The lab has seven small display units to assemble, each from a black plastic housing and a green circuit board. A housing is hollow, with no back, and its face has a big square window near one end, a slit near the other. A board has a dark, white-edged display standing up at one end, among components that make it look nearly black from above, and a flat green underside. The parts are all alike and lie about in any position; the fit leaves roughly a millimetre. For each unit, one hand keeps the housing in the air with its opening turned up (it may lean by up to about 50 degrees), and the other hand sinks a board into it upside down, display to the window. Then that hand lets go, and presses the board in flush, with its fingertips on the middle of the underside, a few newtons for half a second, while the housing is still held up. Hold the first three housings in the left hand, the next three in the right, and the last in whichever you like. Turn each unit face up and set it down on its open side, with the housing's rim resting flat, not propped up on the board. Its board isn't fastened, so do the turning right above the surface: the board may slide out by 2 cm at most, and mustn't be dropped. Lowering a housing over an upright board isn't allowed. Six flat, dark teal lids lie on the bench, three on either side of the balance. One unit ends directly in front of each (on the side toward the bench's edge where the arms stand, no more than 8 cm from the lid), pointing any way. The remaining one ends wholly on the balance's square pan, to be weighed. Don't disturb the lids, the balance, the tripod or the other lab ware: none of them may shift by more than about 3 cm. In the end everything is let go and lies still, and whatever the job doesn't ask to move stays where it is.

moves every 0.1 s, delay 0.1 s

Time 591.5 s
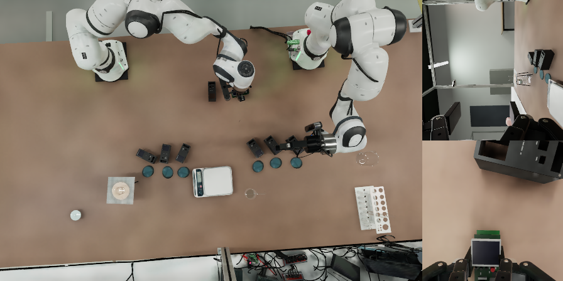C583 R539876353499600500472500596035e443751396 L573808276400500490500600500068e628721361

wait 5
R501500500
R501499500
R501492500
R501485500
R500472499
R499460500
R496455495504502499490
R493455490506504498490
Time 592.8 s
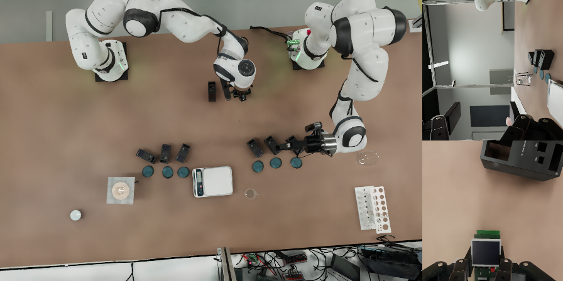C583 R540870352501600500473500596035e441749395 L573808276400500490500600500068e628721361

R490463478511509494490
R486472470515512492490
R484480465519514489490
R485483464521513488490
R487484467521513487490
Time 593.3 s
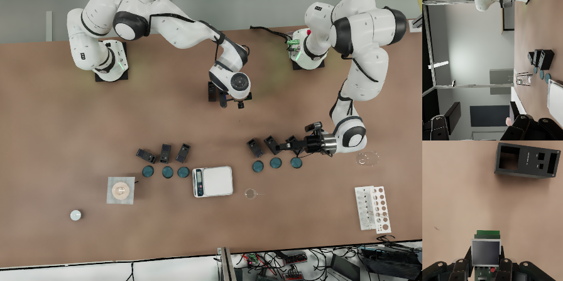C583 R539859341511599512486490599035e437742388 L573808276400500490500600500068e628721361

R489483471521513486490
R489482476521513486490
R489481479521513486490
R489480480521513486490
R489480481521513486490
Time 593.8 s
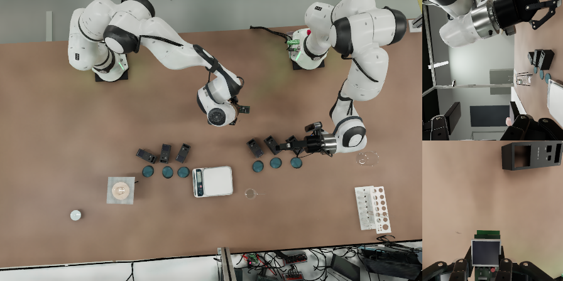C583 R536855327530591528502470595035e434739376 L573808276400500490500600500068e628721361

R488479481521513486490
R488479482520514485490
R487479483520514485490
R486478484520514486490
R485477484520514486490
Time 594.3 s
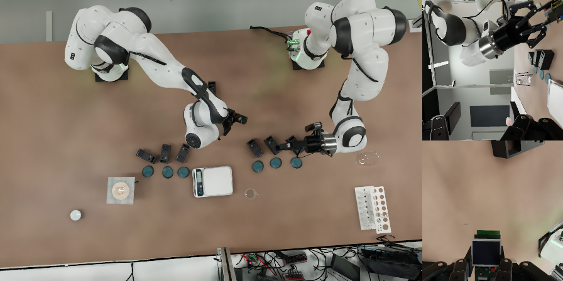C583 R533849316553574541514444582035e429737364 L573808276400500490500600500068e628721361

R485476484520514486490e477489475
R485474484519515486490e476489477
R484473484519515486490
R482470484519515486490
R481469484519515486490
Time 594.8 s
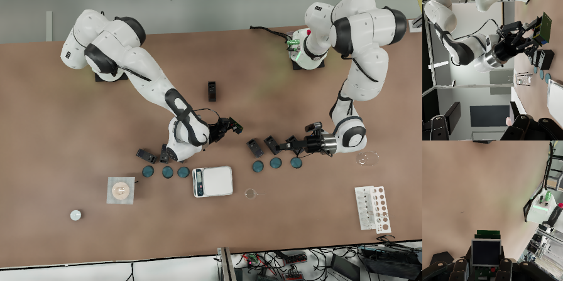C583 R528843306572554544519423561035e423735356 L573808276400500490500600500068e628721361

R480467483519515486490 L495500500
R480466482519516486490 L490500499
R480465482518516487490 L476500498
R480464483517515488490 L463500496
R483469489514512491490 L463502495
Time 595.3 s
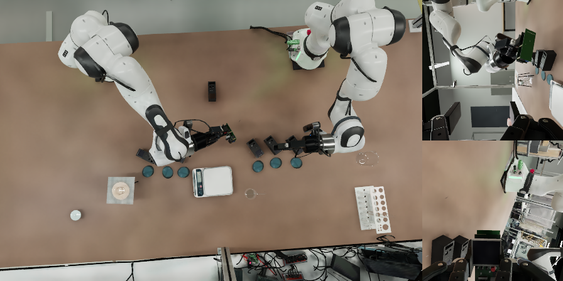C583 R522833296588531537516409539035e417733351 L570807276400499491499600499068e627721361

R484469490514511492490 L458504494
R485469490513511492490 L456504493
R484468488514511492490 L453503491
R487476492510508494490 L465503492
R486475491510508494490 L464503491
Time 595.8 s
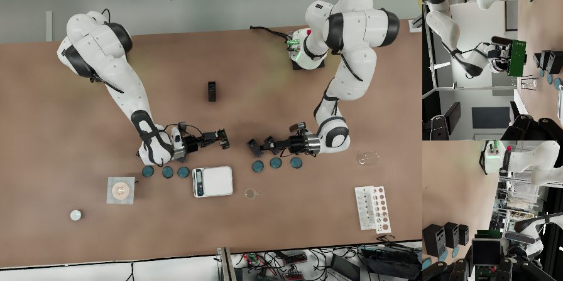C583 R517823290595517527511403522035e412730350 L554807276400498491498600499068e622721362

R485472489511509493490 L462503489
R485470487512510493490 L458503487
R486475491510508494490 L463503488
R488477493509507495490 L466504488
R490480496507505495490 L472505487
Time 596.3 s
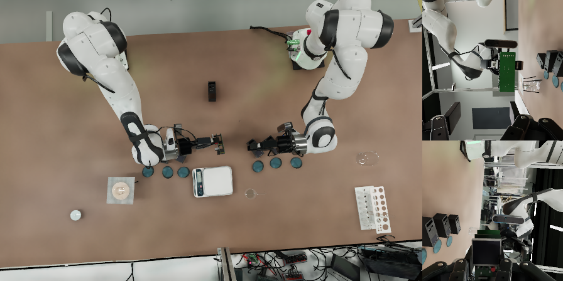C583 R512816283598508518506401510035e408728350 L541807276400498491498600498068e618722363

R491482497507505496490 L475505487
R492485498506504496490 L477505487
R493487499505503497490 L479505488502499498500
R493488499504503497490 L481505489502499498500
R494489500504502497490 L484504489502499498500
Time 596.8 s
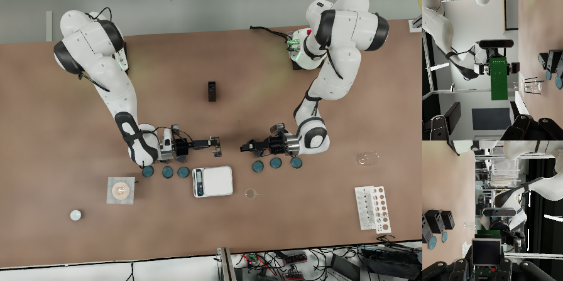C583 R510811281599503513503400504035e406726351 L534807275400498491498600498068e615723363

R495490501503502498490 L485504489
R495491501503502498490 L486504489
R496492502503502498490 L485504489
R496493502503501498490 L487504490
R497494503 L489504490
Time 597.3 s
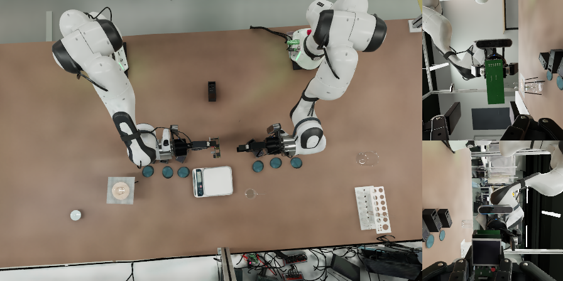C583 R509810280599501511501400502035e405725351 L531807274400498491498600498068e614723362

R497494503 L492504490
R497495503 L494504490
R497495503 L494504490
R497496503 L494503491
R498496502 L495502492
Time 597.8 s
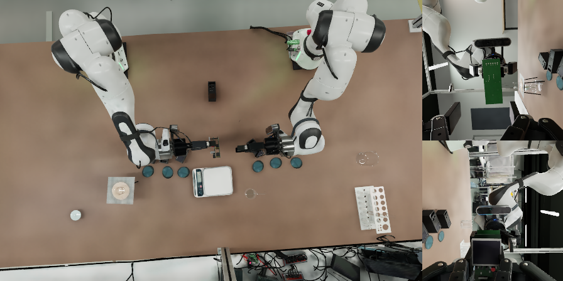C583 R509809280599500511500400500035e404725351 L529808274400499490499600499068e613724362

R499498501 L497502494
L499501496
L501501498
L502500499
L502499500
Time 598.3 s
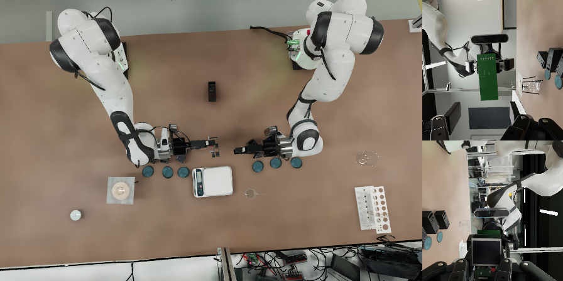C583 R508808280599499511500400500035e403724351 L528808272400500490500600500068e613724361

L502499501
L501499502
L500499502
L500499502
L500499502
L501499502
L501499502
L501499502
L501499502
L501499502
L501499502
L501499502
L501499502
L501499502
L497499504
L493499506501501500500
L483499512502501500500
L475500517503501500500
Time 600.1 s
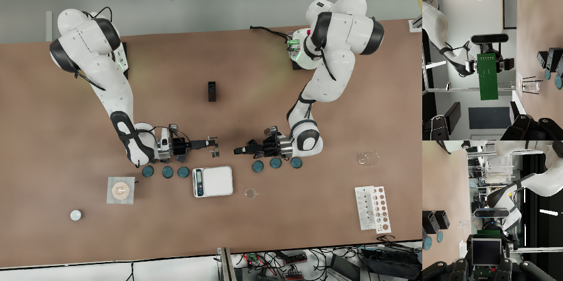C583 R508808280599499511500400499035e403725351 L527808272400500490500600500068e613724361

L470500517504501500500
L470501514504499499500
L477501509503498498500
L481501505503498498500
L484500502503498499500
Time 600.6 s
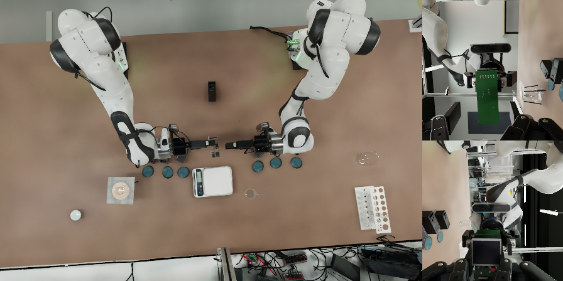C583 R509808280599500511500400499035e404725351 L518809278400499493499600502068e610724362

L486500499502498499500
L489500498502498499500
L489500497502498498500
L488500496502498498500
L486500496502498498500
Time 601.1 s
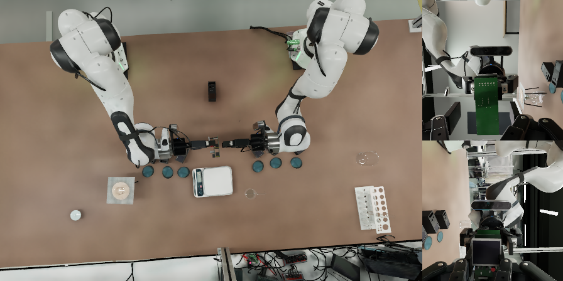C583 R509808280599500511500400500035e404725351 L515809279400499493499600503068e609724363

L486500495
L487500495
L488500495
L490501494
L492501494
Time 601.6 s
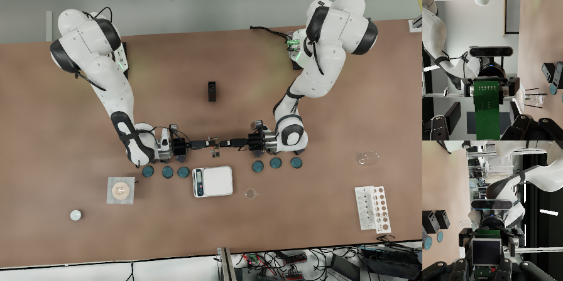C583 R509808280599500511500400500035e404725351 L512808279400499493499600503068e609724363

L493502494
L494502494
L494502494
L494502494
L494502495
L496502497
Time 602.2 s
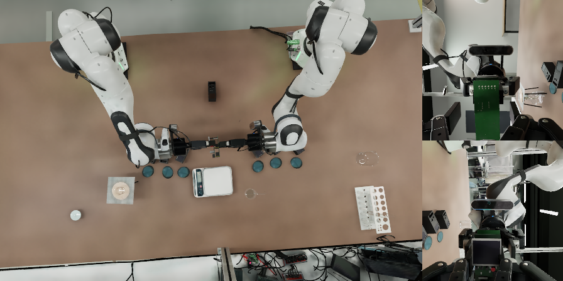C583 R509808280599500511500400500035e404725351 L511808279400500492500600504068e608724363

L498502498
L500502498
L501502498
L501502498
L501502499
L501501499
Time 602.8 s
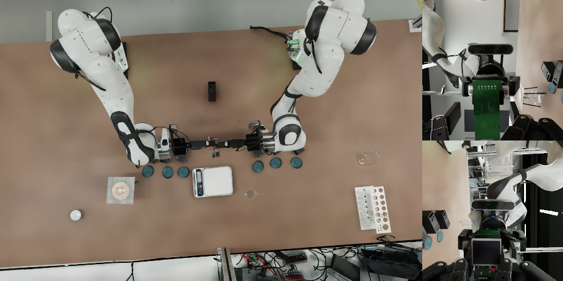C583 R509808280599500511500400500035e404725351 L510808278400501491501600505068e608724364

hold
hold
hold
hold
hold
L500500501499500501460
